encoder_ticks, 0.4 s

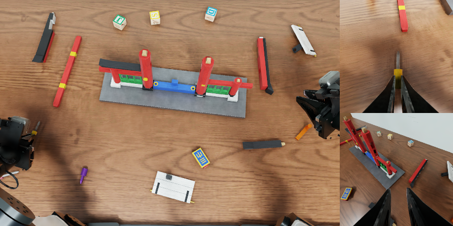R joints -32 73 54 -42 -57 -56, 308 -277 220, 67 55 -50, 64 -77 0, 25. L joints 52 94 35 -12 41 63, 255 409 34, 67 -19 -71, -28 -96 -1, 11. Camera 31 37 885, 33 -1 -94, 1 -100 1
1686,2878,2663,1566,1404,1408,25,2638,3115,2441,1908,2515,2760,11

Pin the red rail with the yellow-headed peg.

1686,2878,2663,1566,1404,1408,26,2471,2884,2295,2007,2402,2570,0
